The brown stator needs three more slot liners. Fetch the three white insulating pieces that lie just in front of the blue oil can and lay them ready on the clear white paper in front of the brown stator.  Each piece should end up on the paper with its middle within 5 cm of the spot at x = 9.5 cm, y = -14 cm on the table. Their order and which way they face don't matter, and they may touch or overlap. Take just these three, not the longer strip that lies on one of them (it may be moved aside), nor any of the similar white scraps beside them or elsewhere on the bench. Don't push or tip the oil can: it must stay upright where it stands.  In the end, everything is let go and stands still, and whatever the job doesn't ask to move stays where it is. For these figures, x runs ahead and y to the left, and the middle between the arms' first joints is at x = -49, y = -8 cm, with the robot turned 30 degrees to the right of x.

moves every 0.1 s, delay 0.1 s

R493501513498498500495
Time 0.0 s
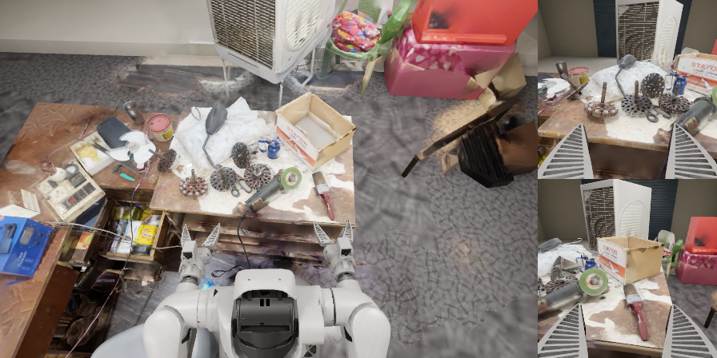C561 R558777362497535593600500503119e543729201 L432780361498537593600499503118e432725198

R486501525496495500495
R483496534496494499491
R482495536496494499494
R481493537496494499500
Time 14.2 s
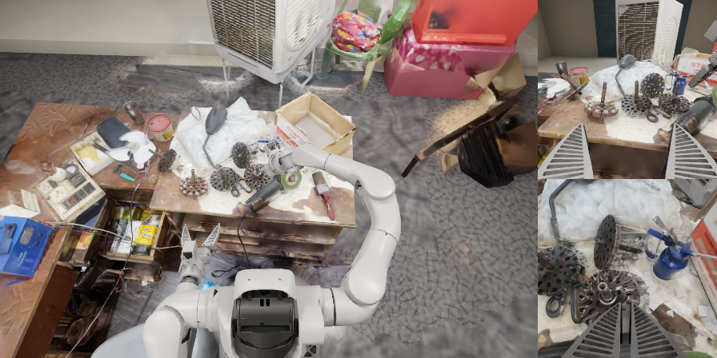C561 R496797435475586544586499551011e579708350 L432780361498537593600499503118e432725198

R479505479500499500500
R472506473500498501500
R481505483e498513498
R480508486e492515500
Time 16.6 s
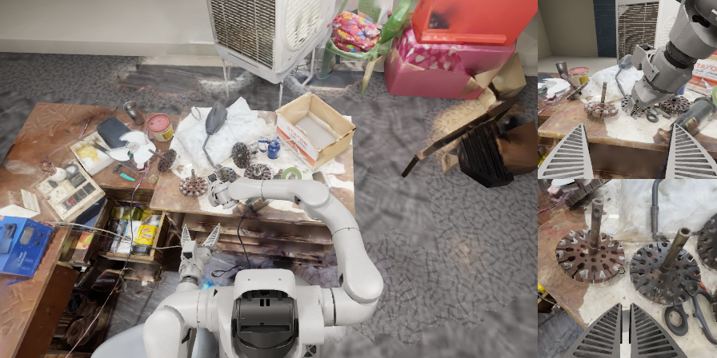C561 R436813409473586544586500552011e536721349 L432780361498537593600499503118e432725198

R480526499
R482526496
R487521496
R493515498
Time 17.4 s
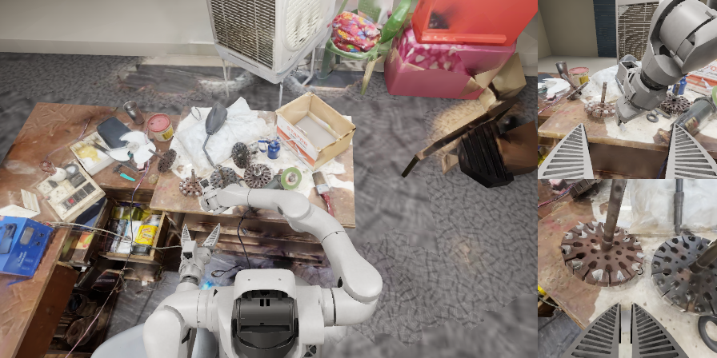C561 R427823409473586544586501551018e524726342 L432780361498537593600499503118e432725198

R502503499
R502503500
R501502500
R502497499500500500511
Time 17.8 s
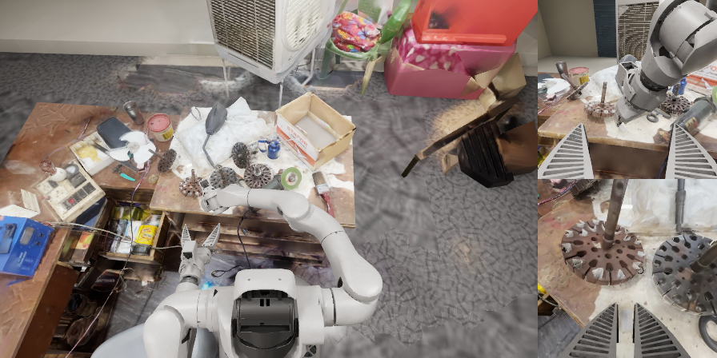C561 R427823408473586544585500552022e524726342 L432780361498537593600499503118e432725198

R502491498500500500511
R507477495500501500513
R513466492500501501509
R509476497501500501505
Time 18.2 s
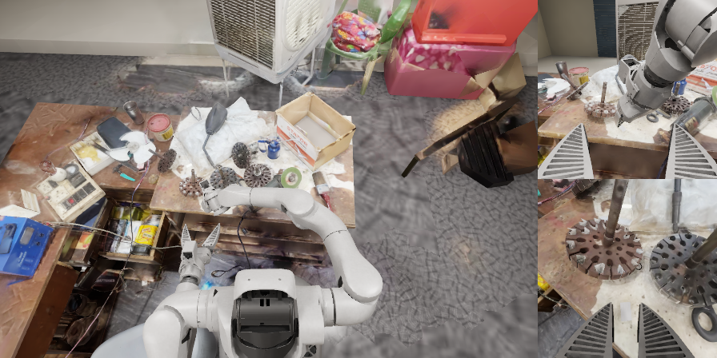C561 R430819405474586543585500552037e528725345 L432780361498537593600499503118e432725198

R504490503
R499496503
R499496503
R499496502
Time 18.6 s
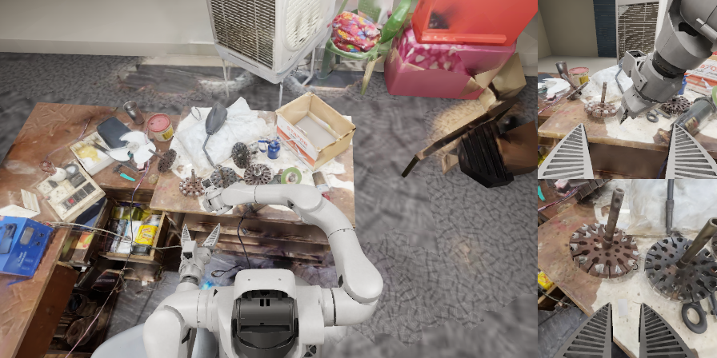C561 R432815405474586544585499552039e532723347 L432780361498537593600499503118e432725198

R499497502
R499498501
R499498501
hold
hold
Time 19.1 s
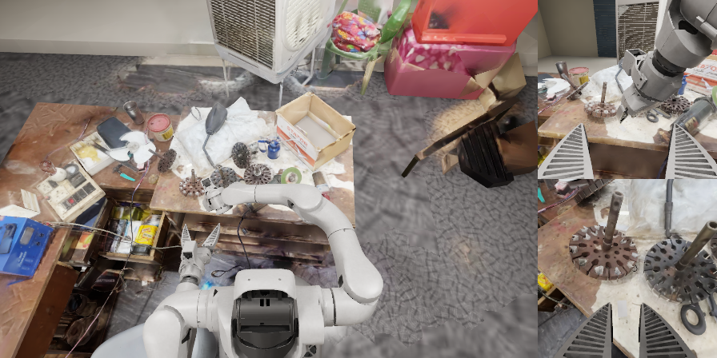C561 R431814405474586544585499552039e533722348 L432780361498537593600499503118e432725198

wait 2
R513497504500500500505
R527494509500501500505
R535493512500501500507
R536492513500501500505
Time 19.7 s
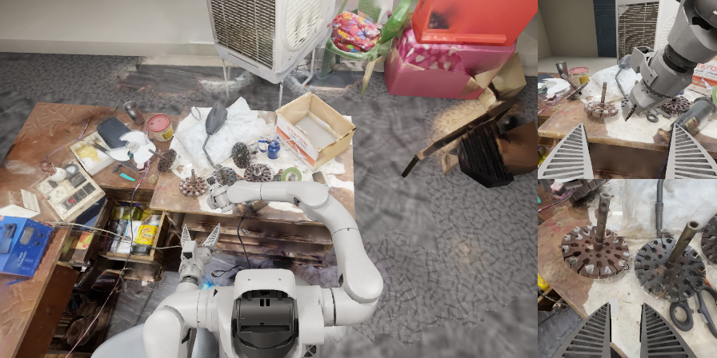C561 R438813407473586544585500552044e538721350 L432780361498537593600499503118e432725198

R536492513
R523495509e521486506
R524494508500500500505e521484506
R530490511501500500505
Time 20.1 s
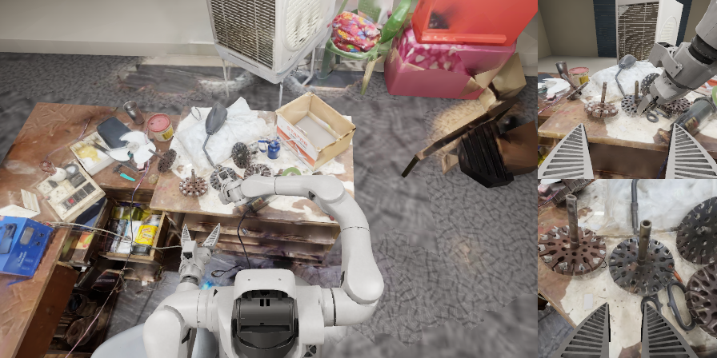C561 R449810411474586544586500551047e550717353 L432780361498537593600499503118e432725198

R536491513
R525496508
R526495508
R531493509
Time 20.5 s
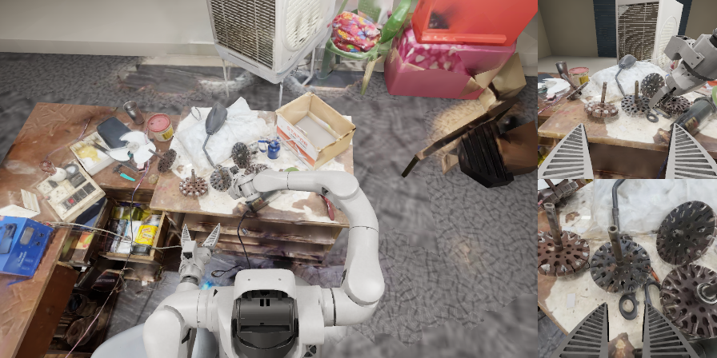C561 R459807415473585544586501550050e559713354 L432780361498537593600499503118e432725198

R537491512
R525495508
R525495509
R530494510e521487497
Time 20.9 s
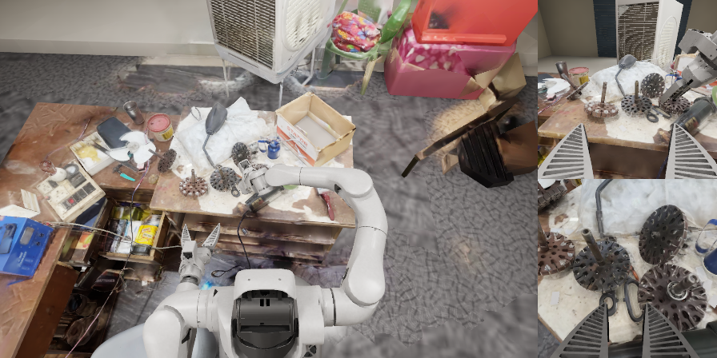C561 R470803419473585544586501550050e568709353 L432780361498537593600499503118e432725198

R537492513e524486496
R525493510
R524495511
R528496514
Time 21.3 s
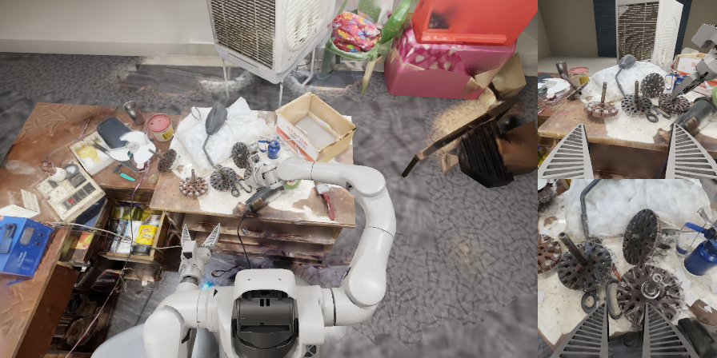C561 R480800424473585545586501551050e575705352 L432780361498537593600499503118e432725198

R535495519
R525497513
R523499516501502499500e507505497
R526501521500503499500e506507497
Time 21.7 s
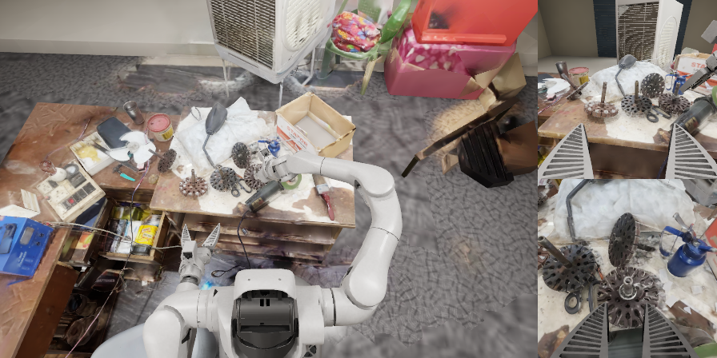C561 R490797430473585545586500550050e580703350 L432780361498537593600499503118e432725198

R531505523499503499500
R521505514
R516509516500503499500
R516513524500505499500
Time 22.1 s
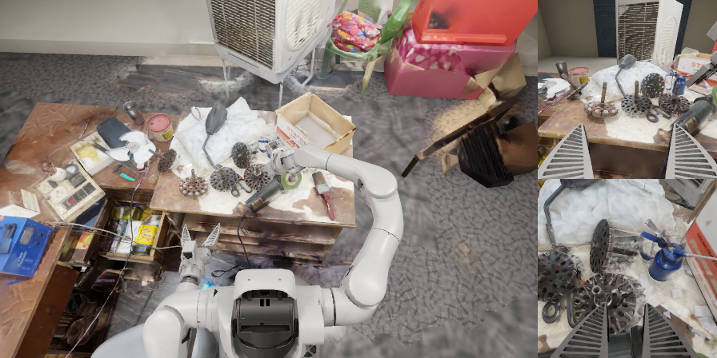C561 R498797439475585547588500547050e581704350 L432780361498537593600499503118e432725198

R517516528500505499500
R512513516
R506520514499504499500
R502527519499506499500
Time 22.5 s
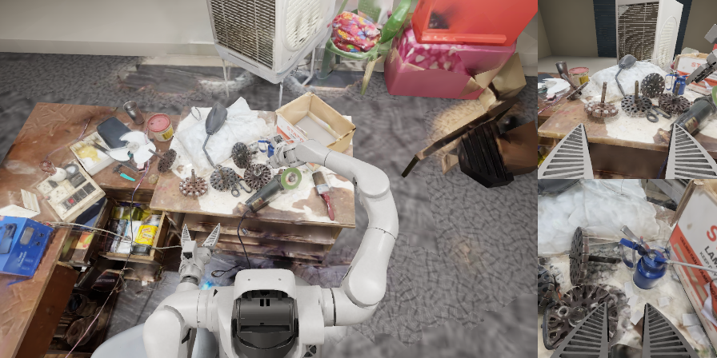C561 R503800449478584549591500541050e576707351 L432780361498537593600499503118e432725198

R499530520499506499500
R498522513499503499500e475519502
R499522506
R500525501498501499500
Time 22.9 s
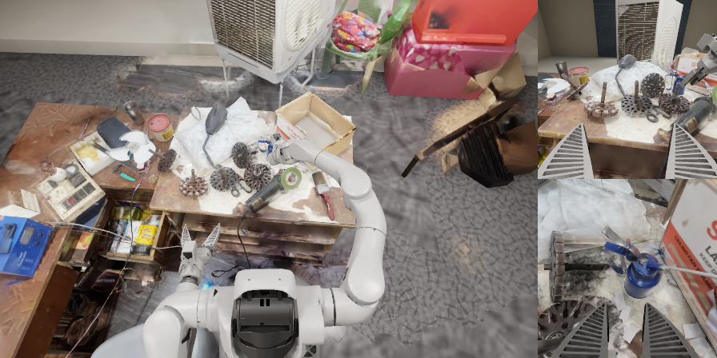C561 R503807457481584550594500534050e566713353 L432780361498537593600499503118e432725198

R501524500
R501520500499501499500
R502518499
R502515500
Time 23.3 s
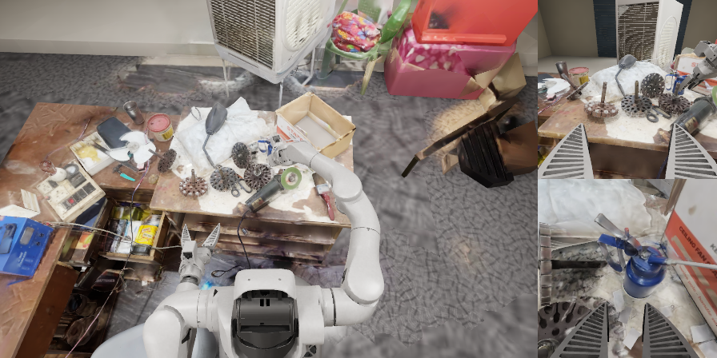C561 R503814459482585550595501533050e561717352 L432780361498537593600499503118e432725198

R501512500
R501511500500501499500
R501511499
R502511499
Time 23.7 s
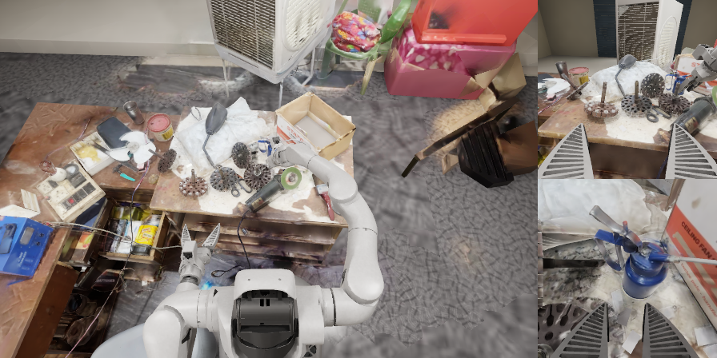C561 R502817460483585550595501532050e558719352 L432780361498537593600499503118e432725198

R502510499
R502509499
R501507498
R502505498
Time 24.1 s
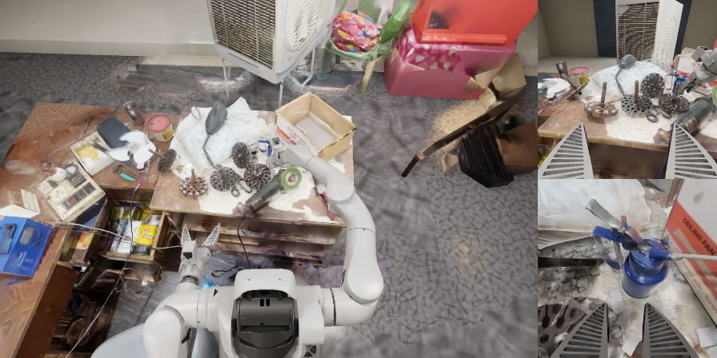C561 R502818460483585550595501531050e557720352 L432780361498537593600499503118e432725198

R502504498
R502505498
R502505498
R501503499
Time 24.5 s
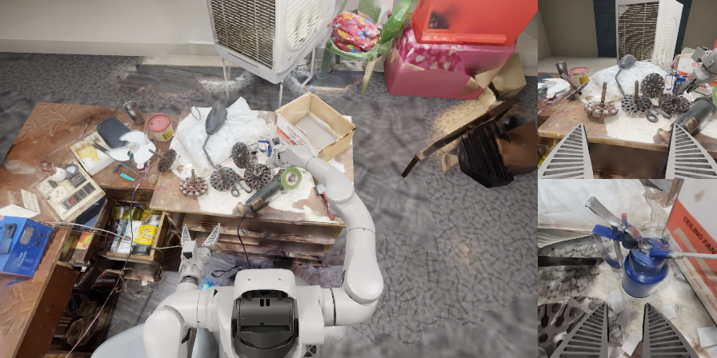C561 R503819460483585550595500531050e557721352 L432780361498537593600499503118e432725198

hold
hold
hold
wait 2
R500503500500500500484
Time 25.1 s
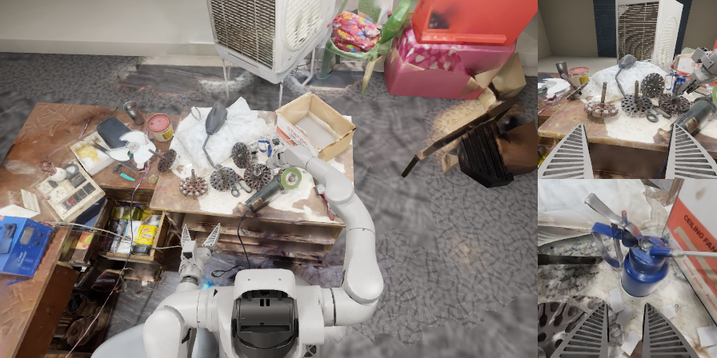C561 R503820460483585550595500531050e556721351 L432780361498537593600499503118e432725198

R500505500500500500484
R500504500500500500494
R499504500
R499505501
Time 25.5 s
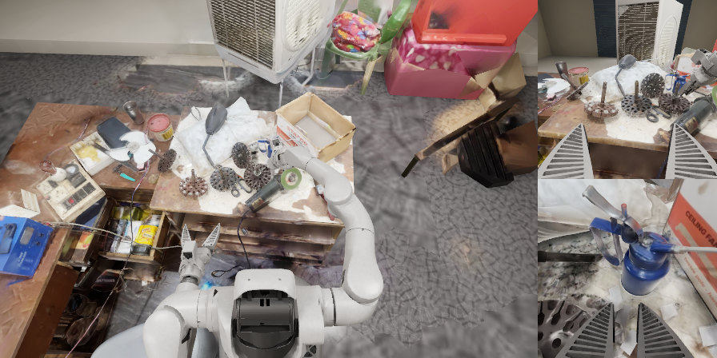C561 R503821460484585550595500532033e556722351 L432780361498537593600499503118e432725198

R500505501
R500504501
R499505500
R499504500
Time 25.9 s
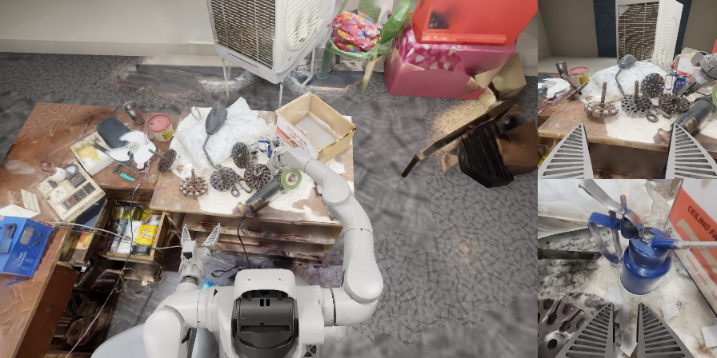C561 R503823460484585550595500532033e555723351 L432780361498537593600499503118e432725198

R499503501
hold
hold
R500500500
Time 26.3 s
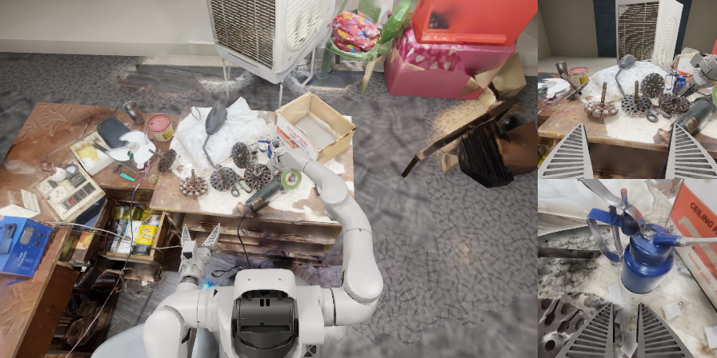C561 R503824460484585550595500532033e554724350 L432780361498537593600499503118e432725198

hold
hold
R500501500
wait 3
R500502500
hold
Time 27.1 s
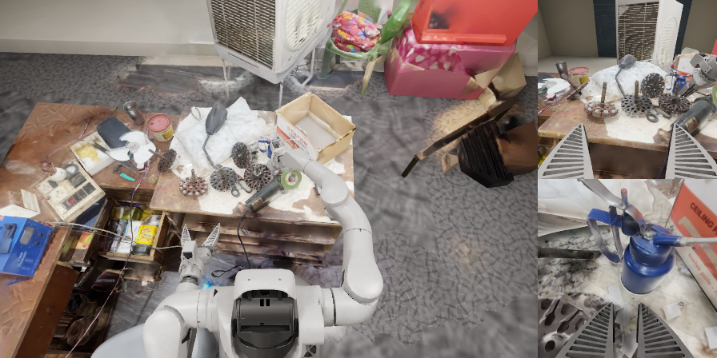C561 R503825460484585550595500531033e554724350 L432780361498537593600499503118e432725198

hold
hold
R500501499
hold
R500501500
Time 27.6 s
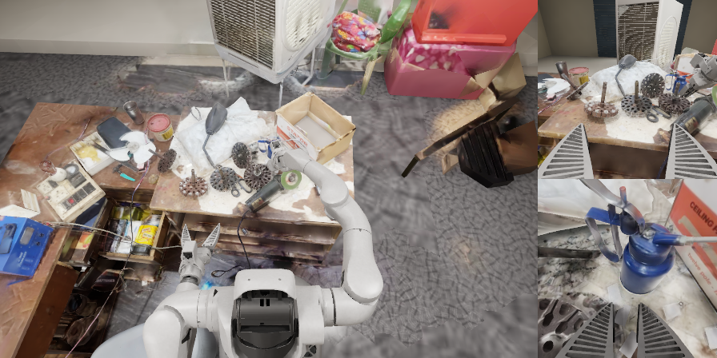C561 R503825460484585550595500531033e554724350 L432780361498537593600499503118e432725198

R500502499
R500500500
hold
hold
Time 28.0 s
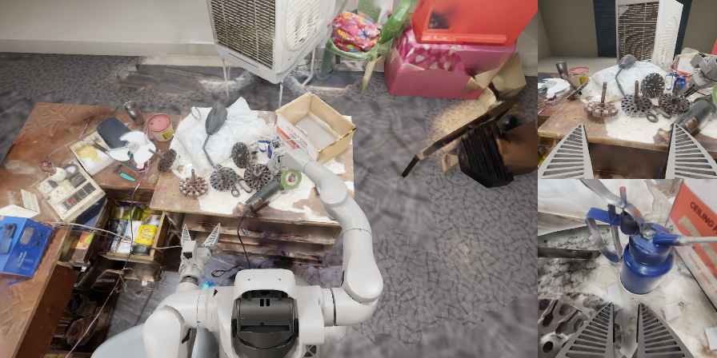C561 R503825460484585550595500531033e553724350 L432780361498537593600499503118e432725198

hold
R500501499500500500486
R500501499500500500486
R499501499500500500483
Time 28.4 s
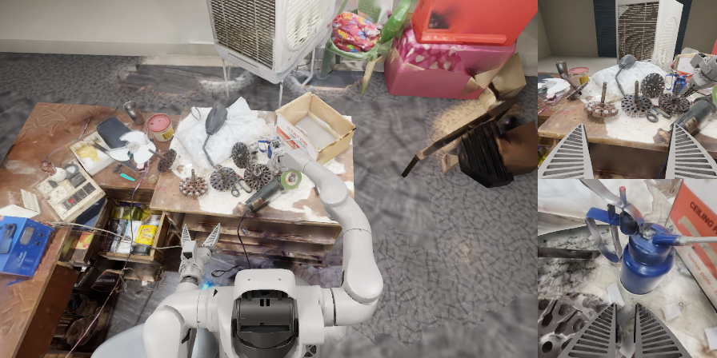C561 R503825460484585550595500532021e554724350 L432780361498537593600499503118e432725198

R501498500500500500490e501499500
R501498500
hold
R503496500
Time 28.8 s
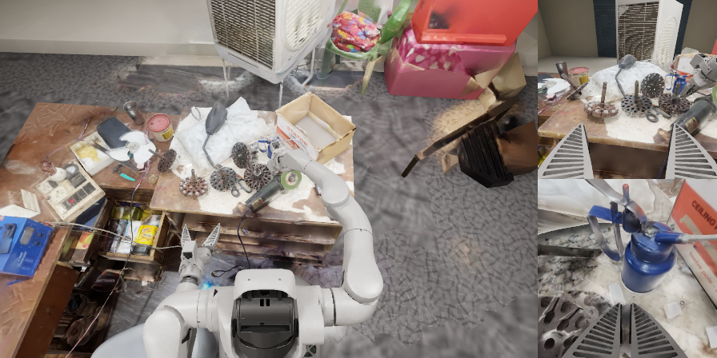C561 R503825459484585550595500532011e555724350 L432780361498537593600499503118e432725198

R503494499
R505486499
R505479501
R503483502
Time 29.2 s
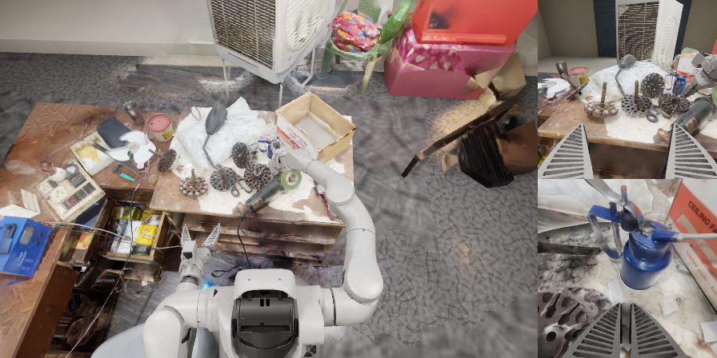C561 R504823458484585550595499532011e558723351 L432780361498537593600499503118e432725198

R501491503
R500495502
R500495502
R499495502
R499496502
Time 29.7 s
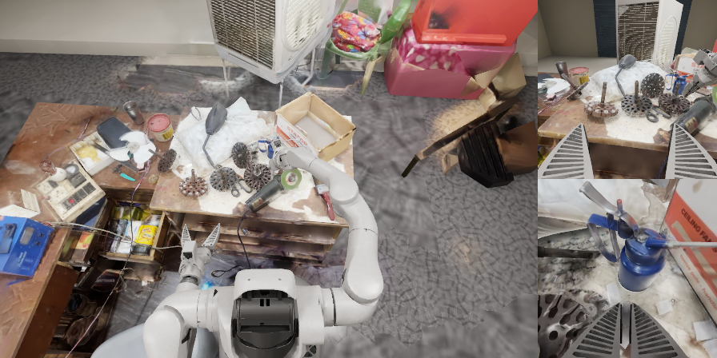C561 R505821458484585550595499532011e560721351 L432780361498537593600499503118e432725198

R500497501
R500498501
hold
hold
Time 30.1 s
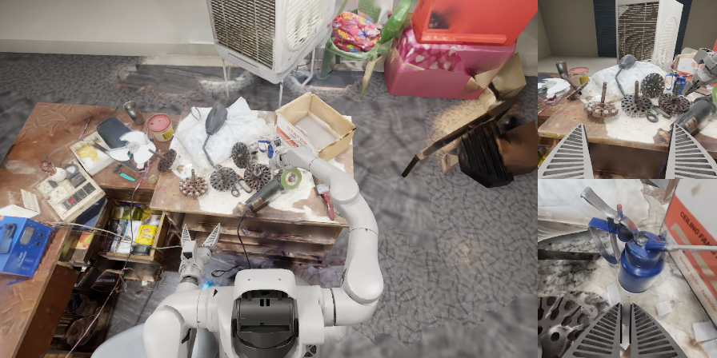C561 R505820459484585550595499532011e561720351 L432780361498537593600499503118e432725198

hold
R499486497500499501500
R498472493500497501500
R500460482500494500500
R501455473501491500500
R498464470500491500500
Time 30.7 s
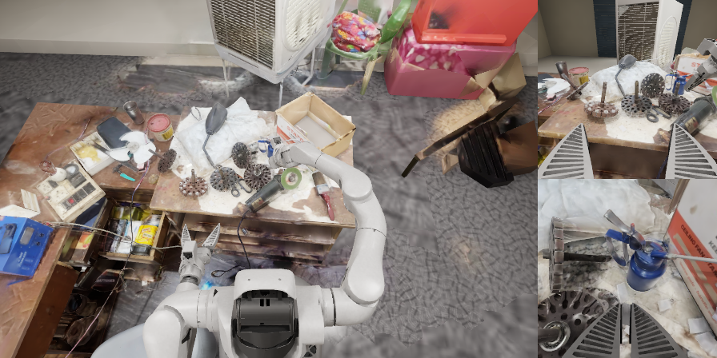C561 R503808453480585548592500538011e569714352 L432780361498537593600499503118e432725198

R495476471499493499500e521492495
R491482471498494499500e513497496
R496496479498496499500
R490501480497497498500
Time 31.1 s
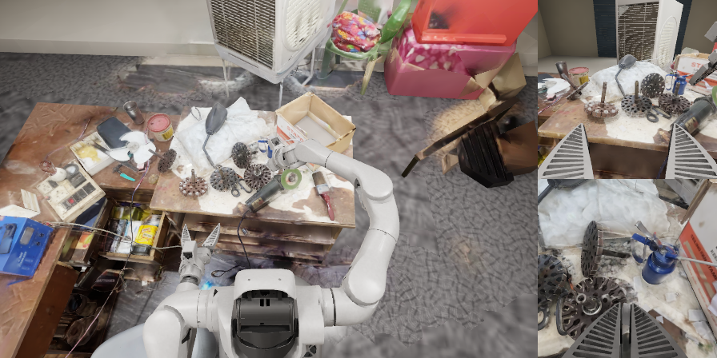C561 R500798442476586545588500547011e578709350 L432780361498537593600499503118e432725198

R481500476497497498500
R474498472497496498500
R483499481498497498500
R480502485498497499500
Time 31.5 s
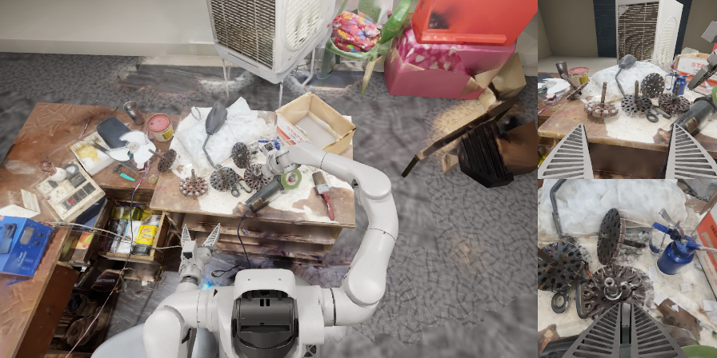C561 R494798433476588540587500550011e576708351 L432780361498537593600499503118e432725198

R474506482498497499500
R470508479498497498500
R479507485e486510502
R477508488499498500500e487513501
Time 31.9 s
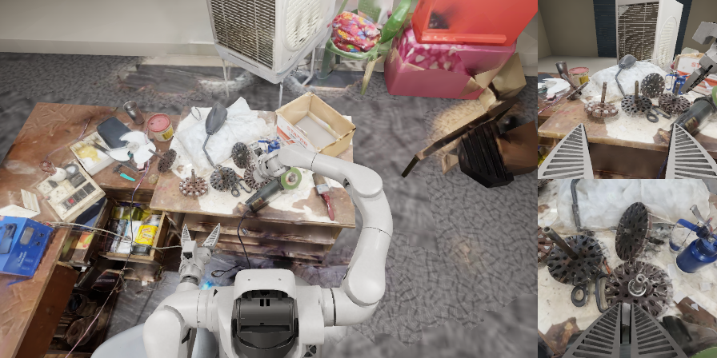C561 R484799426477590537585500553011e570709353 L432780361498537593600499503118e432725198

R474514486499497500500
R469515484500496500500
R479510490
R478510491501498500500
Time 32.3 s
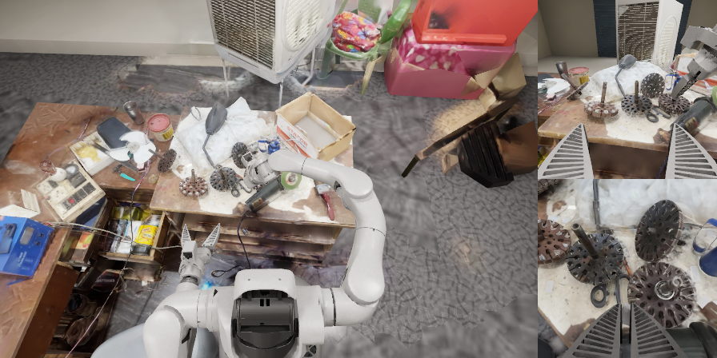C561 R474802421475590536582500557011e564713353 L432780361498537593600499503118e432725198

R472512490
R467514487501498501500
R478511490
R479510490
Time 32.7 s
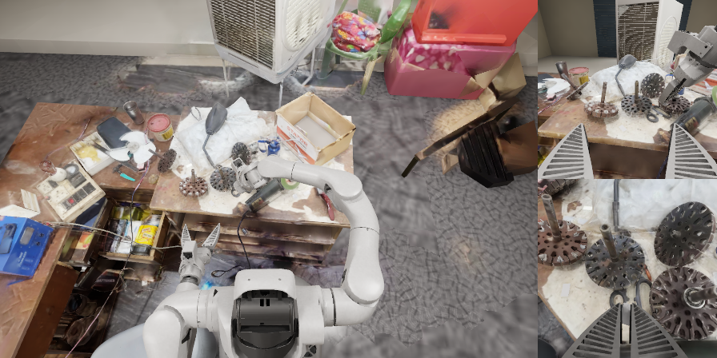C561 R463805417473589536581501559011e557715353 L432780361498537593600499503118e432725198

R473511489
R466512484
R477510488
R478513489
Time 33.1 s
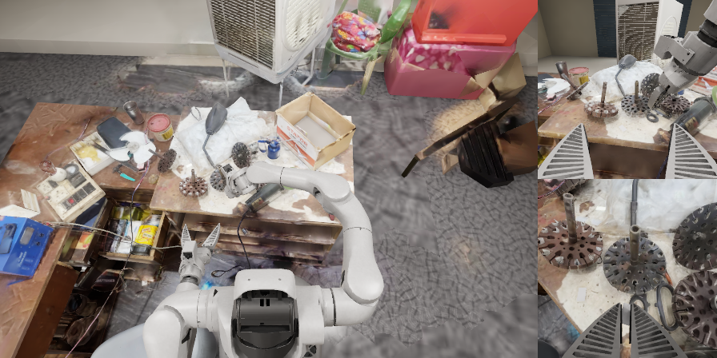C561 R453807413473589537581500559011e549718352 L432780361498537593600499503118e432725198

R474517490
R468519487
R479513491
R481518494
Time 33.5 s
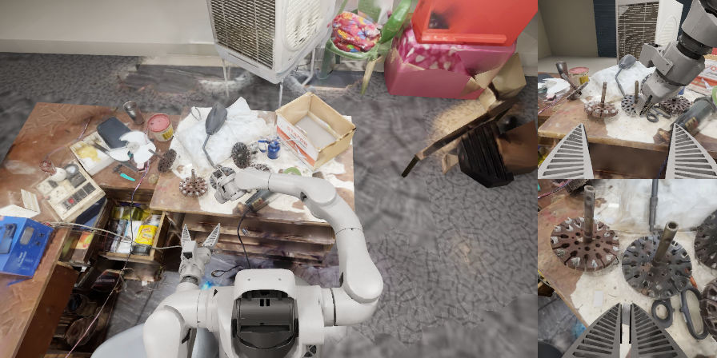C561 R443812409473589536581501559011e540721350 L432780361498537593600499503118e432725198

R479526498
R484519496
R489514497
R491516500
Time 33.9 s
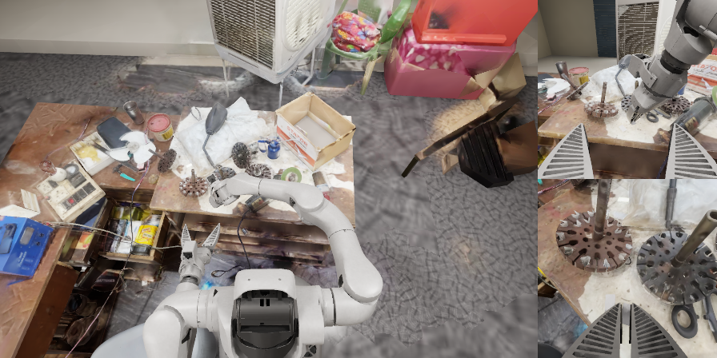C561 R436819408473589536581501559011e532724347 L432780361498537593600499503118e432725198

R493515500
R495510499
R498506500500500499513
R500504500500500499513
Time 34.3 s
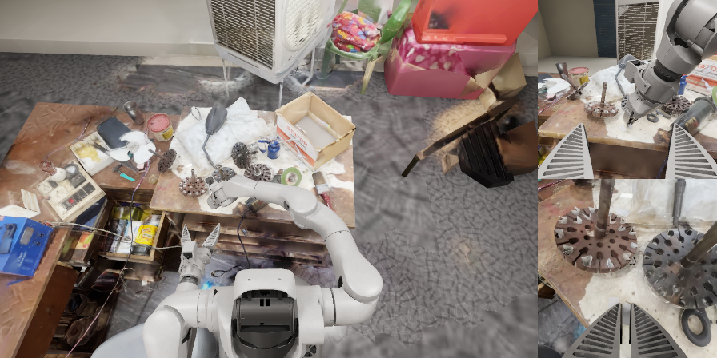C561 R434823408473589536581501559013e528726344 L432780361498537593600499503118e432725198

R501504499500500500508
R501504499
R501503499
R500502500
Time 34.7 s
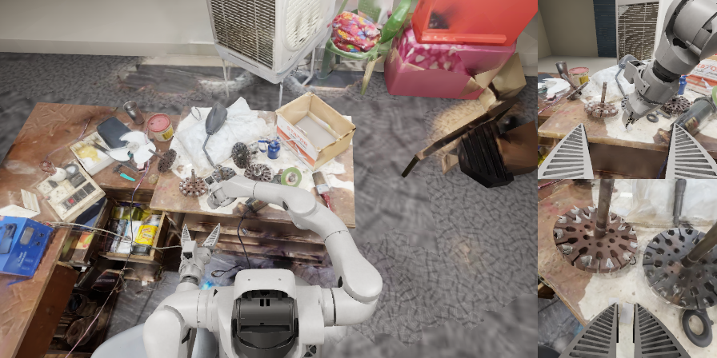C561 R434823408473589536581501559022e527726344 L432780361498537593600499503118e432725198

R501497499500500500511
R502492499500500500511
R507478494500500500513
R513467490500500500509
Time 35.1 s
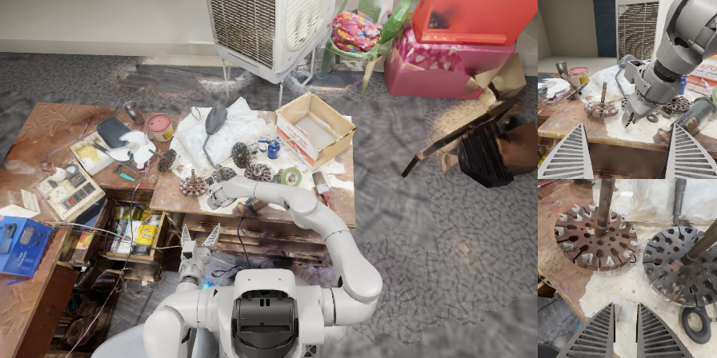C561 R435821406474590536581500559033e529725345 L432780361498537593600499503118e432725198

R510477496
R505491502
R501496502
R499496501
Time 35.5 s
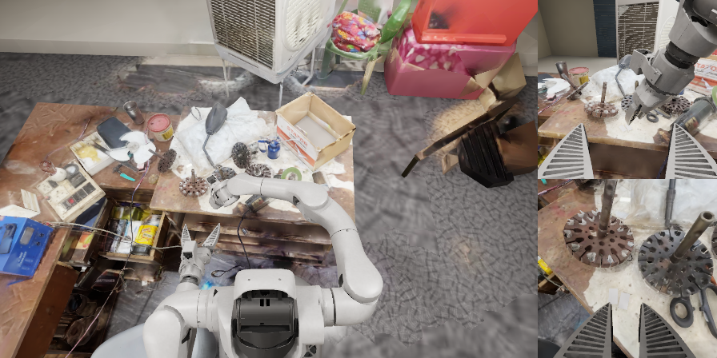C561 R438815404474590536581500559039e535723348 L432780361498537593600499503118e432725198

R499496501
R499497501
R499498501
R499498501
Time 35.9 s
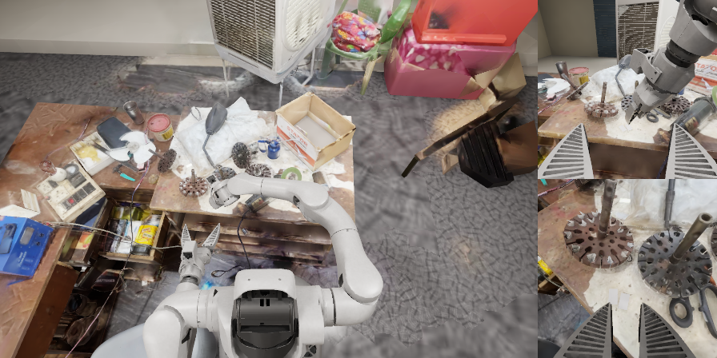C561 R438815405474590536581500559039e535723348 L432780361498537593600499503118e432725198

hold
hold
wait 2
R512497506
R524493511500502500500
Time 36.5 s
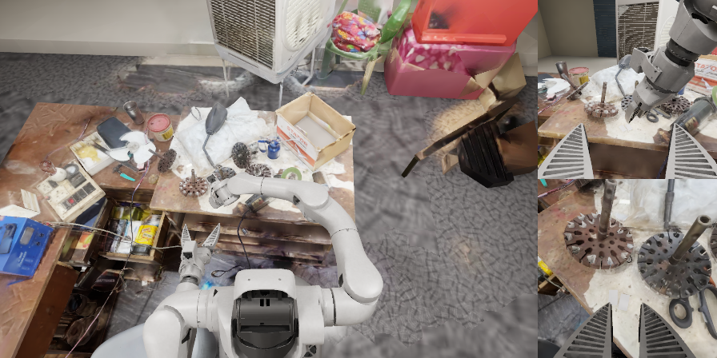C561 R438814405473589536581500559039e536722349 L432780361498537593600499503118e432725198

R532491514500503500507
R534491515500502500507
R535491516500502500500
R523495510
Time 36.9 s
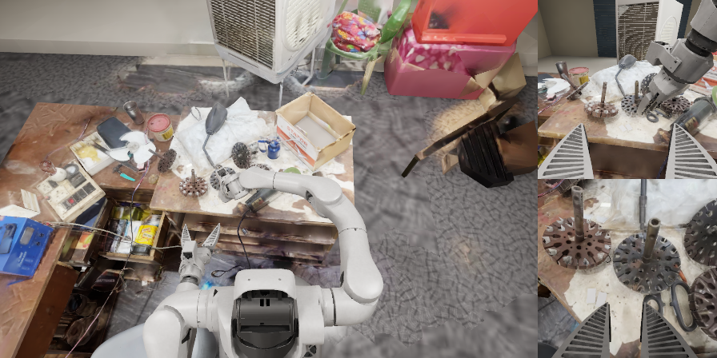C561 R450810411474589537583501556045e546720351 L432780361498537593600499503118e432725198

R522494508500501499505
R528492509500500499505e523486505
R534490513e527484504
R523492511
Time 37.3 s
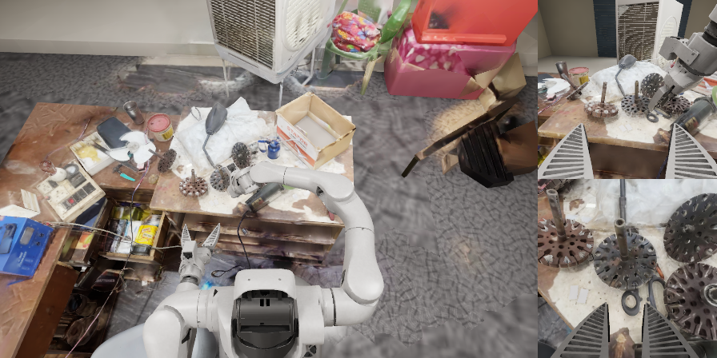C561 R460807415475589537583501555049e554717353 L432780361498537593600499503118e432725198

R524493509501500499505
R529492508
R536490512
R524494509
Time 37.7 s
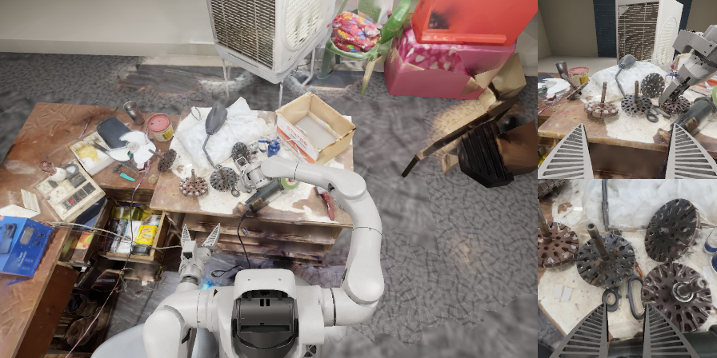C561 R470804419475589538584500555052e562713353 L432780361498537593600499503118e432725198

R523495510
R529493512501501499500
R536491515
R523495509
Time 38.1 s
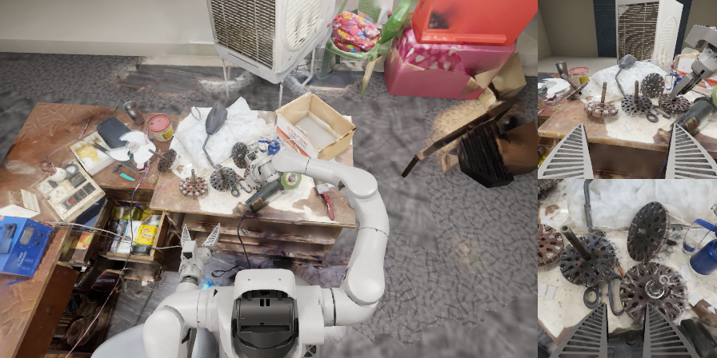C561 R480800424476589538584500554052e569711353 L432780361498537593600499503118e432725198

R522497512500503500500
R526497517500505501500
R533495522500507501500
R522497514500504500500
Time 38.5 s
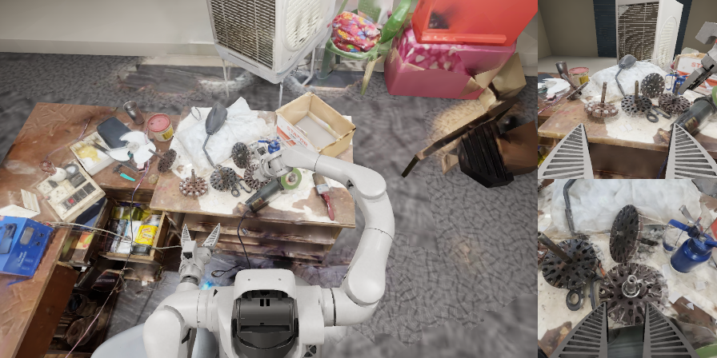C561 R489799429477589540587501549052e574710352 L432780361498537593600499503118e432725198

R519499516499507502500
R523501522499512503500
R522502520499511503500
R516507518498513503500
